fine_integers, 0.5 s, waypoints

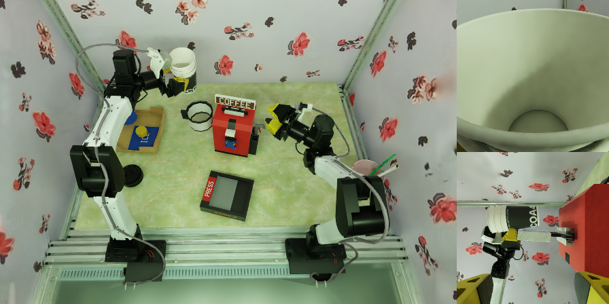R 388 -152 265, 60 80 1, 2 0 -100, 60. L 517 142 330, 50 -83 -23, -86 -50 -6, 76. Camera -158 -15 985, 49 0 -87, -1 -100 -1
38753,-15166,26460,-15072,4931,-5238,5999,51722,14197,32984,17894,-10810,14676,7554

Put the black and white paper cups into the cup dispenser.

38744,-15167,26489,-15074,4925,-5248,6020,47125,11089,28446,17337,-11647,13008,7364
